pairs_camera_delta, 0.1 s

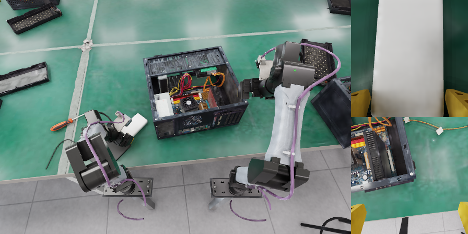R 295 -88 708, 2 5 100, 100 -1 -2, 93. L -246 77 946, 34 4 94, 80 51 -31, 73. Camera 876, -3 -50 -86

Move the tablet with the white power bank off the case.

R: position x=+0 y=+0 z=+0 | L: position x=-9 y=+49 z=-16 rotation rx=-5.7 ry=+4.5 rz=+8.7 grip=-41
